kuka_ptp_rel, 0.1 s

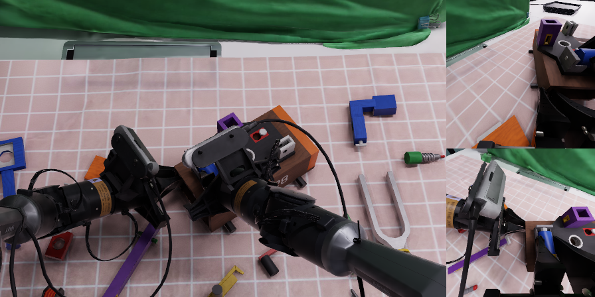R joints 42 110 -70 -44 10 50, 389 40 97, 59 41 -69, 57 -82 0, 24. L joints -9 115 -50 65 -43 -32, 412 103 42, 51 -69 -51, -81 -59 0, 7. Camera -1 14 861, 49 1 -87, 3 -100 0

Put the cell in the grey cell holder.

R: PTP_REL {A1 0.11, A2 0.15, A3 0.54, A4 -1.79, A5 -0.18, A6 2.11}
R: GRIP(33.8)
L: GRIP(46.6)
